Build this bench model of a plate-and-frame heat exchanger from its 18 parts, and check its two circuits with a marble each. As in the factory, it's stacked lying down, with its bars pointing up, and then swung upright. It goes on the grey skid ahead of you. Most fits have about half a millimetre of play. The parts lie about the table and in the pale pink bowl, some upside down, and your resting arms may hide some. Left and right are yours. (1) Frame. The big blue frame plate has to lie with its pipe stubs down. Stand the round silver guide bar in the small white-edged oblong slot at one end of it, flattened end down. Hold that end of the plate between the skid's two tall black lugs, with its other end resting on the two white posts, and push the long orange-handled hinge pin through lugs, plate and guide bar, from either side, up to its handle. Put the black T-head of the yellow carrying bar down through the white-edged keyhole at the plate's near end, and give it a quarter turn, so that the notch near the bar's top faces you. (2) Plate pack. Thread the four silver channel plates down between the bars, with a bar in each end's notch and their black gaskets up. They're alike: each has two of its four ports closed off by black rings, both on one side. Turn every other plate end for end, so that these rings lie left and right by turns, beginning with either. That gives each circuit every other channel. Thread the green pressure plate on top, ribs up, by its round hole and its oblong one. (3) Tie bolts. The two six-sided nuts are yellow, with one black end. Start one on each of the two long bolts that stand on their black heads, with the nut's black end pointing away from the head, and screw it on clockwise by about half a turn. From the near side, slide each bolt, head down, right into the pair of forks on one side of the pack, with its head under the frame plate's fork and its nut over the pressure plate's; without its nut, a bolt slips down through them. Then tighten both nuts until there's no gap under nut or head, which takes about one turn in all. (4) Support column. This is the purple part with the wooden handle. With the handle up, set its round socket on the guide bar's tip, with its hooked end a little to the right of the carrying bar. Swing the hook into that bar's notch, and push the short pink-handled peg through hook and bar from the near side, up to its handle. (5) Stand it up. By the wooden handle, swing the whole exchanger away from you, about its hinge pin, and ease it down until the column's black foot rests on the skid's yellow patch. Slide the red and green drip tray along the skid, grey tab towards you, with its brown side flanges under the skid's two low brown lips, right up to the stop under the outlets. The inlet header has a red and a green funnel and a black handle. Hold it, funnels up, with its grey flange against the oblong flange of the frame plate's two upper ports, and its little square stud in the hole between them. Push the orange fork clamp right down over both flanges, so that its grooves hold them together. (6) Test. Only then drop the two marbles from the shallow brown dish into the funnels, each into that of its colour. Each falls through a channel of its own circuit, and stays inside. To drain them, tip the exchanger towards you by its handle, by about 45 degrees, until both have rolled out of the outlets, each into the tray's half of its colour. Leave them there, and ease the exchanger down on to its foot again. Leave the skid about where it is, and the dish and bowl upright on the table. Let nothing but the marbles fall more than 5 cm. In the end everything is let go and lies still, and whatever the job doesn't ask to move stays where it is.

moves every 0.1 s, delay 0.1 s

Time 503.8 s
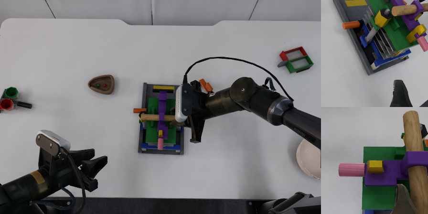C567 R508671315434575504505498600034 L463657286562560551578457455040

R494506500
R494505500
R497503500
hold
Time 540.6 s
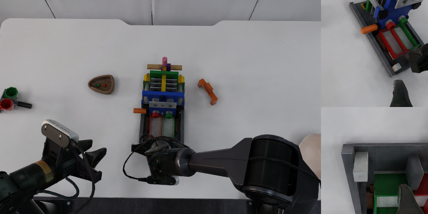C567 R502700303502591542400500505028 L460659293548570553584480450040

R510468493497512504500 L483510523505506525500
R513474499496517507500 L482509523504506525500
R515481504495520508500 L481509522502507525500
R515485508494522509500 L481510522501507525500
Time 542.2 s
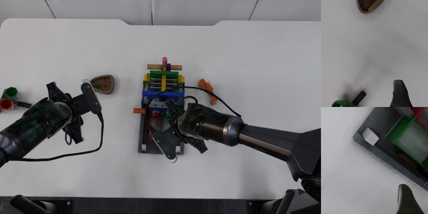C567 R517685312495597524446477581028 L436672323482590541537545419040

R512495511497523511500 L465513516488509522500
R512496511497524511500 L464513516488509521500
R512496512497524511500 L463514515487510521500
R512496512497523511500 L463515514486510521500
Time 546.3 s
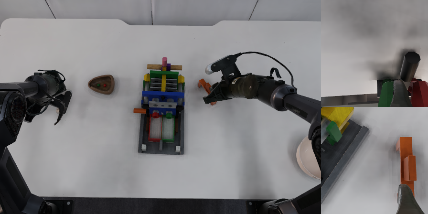C567 R545690349475587542586500550028 L391702341437577511483500401040

R500500502
hold
hold
hold
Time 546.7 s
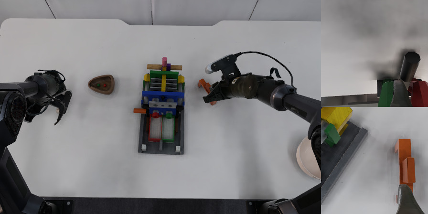C567 R545690349476587543587500550028 L391702341437577511483500401040

hold
L493508501
L488515502
L487516503
L489516505
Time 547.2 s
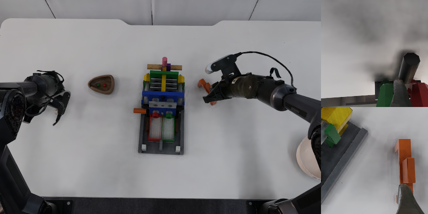C567 R545690349475587543587500550028 L388705340437577510484499401040

L491514506502501500500
L492513506
L494511504
L496509504
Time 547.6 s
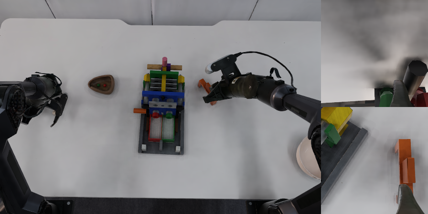C567 R545690349475587543587500550028 L385708341436576510484500401040

L496509504
L496509504
L495510504
L495510504
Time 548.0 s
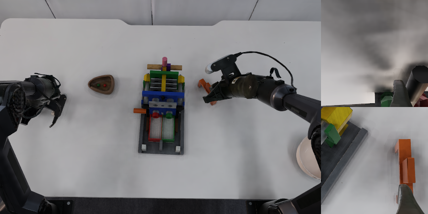C567 R545690349475587543587500550028 L383710341436576511484500401040

L497508503
L499505503
L501504503
L501503502
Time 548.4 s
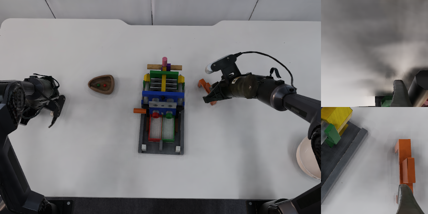C567 R545690349475587543587500550028 L382711342436576511484500401040

L501503502
L501503502
L501503501
L501502501
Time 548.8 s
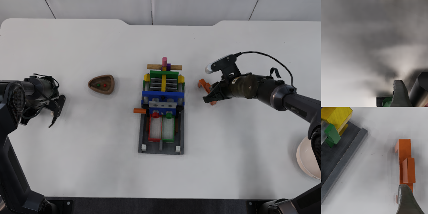C567 R545690349475587543587500550028 L382712342437576511483501401040

hold
hold
hold
L500500500500500500460
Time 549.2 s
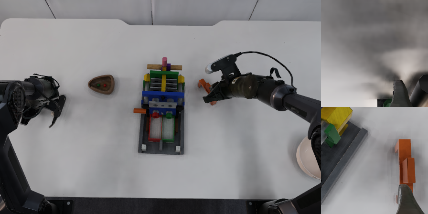C567 R545690349475587543587500550028 L382712342437577512483501401040

L500500500500500500460
L500500500500500500475
L500500500500500500484
L500500500500500500484
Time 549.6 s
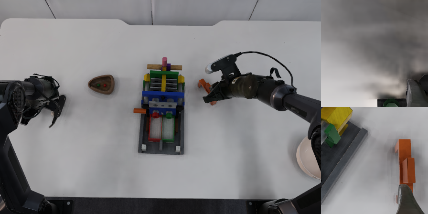C567 R545690349475587543587500550028 L382712342437577512483501401017

L500500500500500500484
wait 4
R497509505
R495516509501499499500
R495516509
R495515508
R495512508500498500500
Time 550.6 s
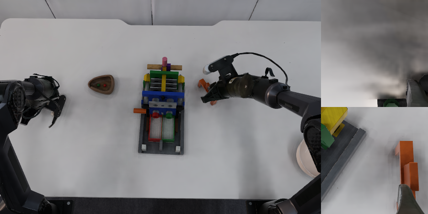C567 R544695352476587543586499550028 L382712342437577512483501401017

R495511507
R496508505
R497507504
R497506504
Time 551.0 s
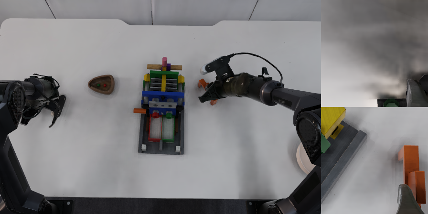C567 R543699354475587543586499552028 L382712342437577512483501401017

R497507504
R497507504
R496507503
R497505502
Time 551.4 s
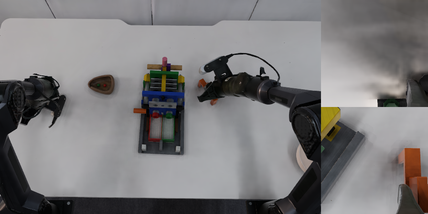C567 R542701355475587543586499551028 L382712342437577512483501401017

R497502501
hold
hold
hold
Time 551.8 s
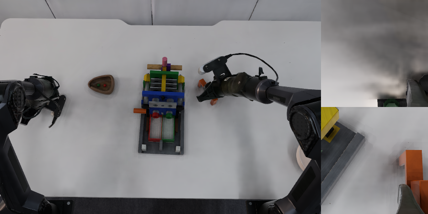C567 R542702356475587543586499551028 L382712342437577512483501401017

hold
R499500499500500500472
R500500499500500500472
R500500499500500500487
R500500499500500500493
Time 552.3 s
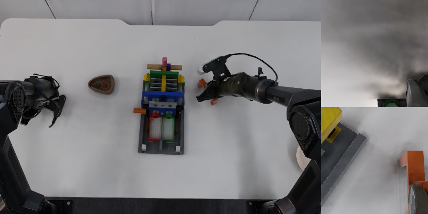C567 R541702356475587543586499552008 L382712342437577512483501401017

R500500500500500500493
R500500499500500500493
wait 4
R500488499 L500488499
R500476499 L500476499
R502463495500498500493 L511465497497505502490
R504455492500494500493 L522459494495509504490
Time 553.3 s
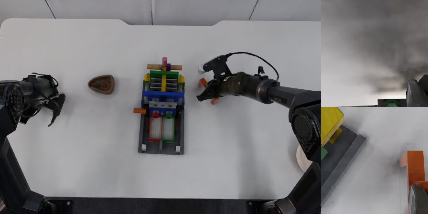C567 R542697355475587543585499552008 L383707343437577513482502402017

R505460486499490501493 L531463488493512506490
R506469482497488502493 L536469485493513506490
R506476480496486502493 L537472483493513505490
R504484484497489502493 L525480486495509504490
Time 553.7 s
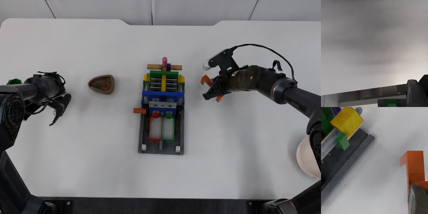C567 R543686350469587538579501562008 L394697341436575518467495406017

R501487485497489503493 L525482485495509503490
R499488485498488504493 L529483482496510503490
R498487482497486505493 L534480479495513503490
R498489486498489504493 L526485483496510503490
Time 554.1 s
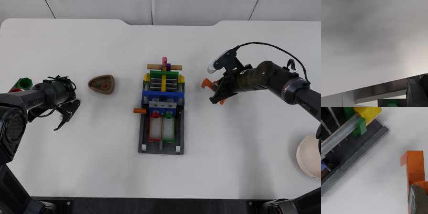C567 R543683346462587532570504571008 L404692337437574523456491411017

R496489486498489505493 L526487481497510502490
R494488487499489507493 L529488478497510502490
R493486486500487508493 L534487474497512501490
R494488489500490507493 L525489480498509501490
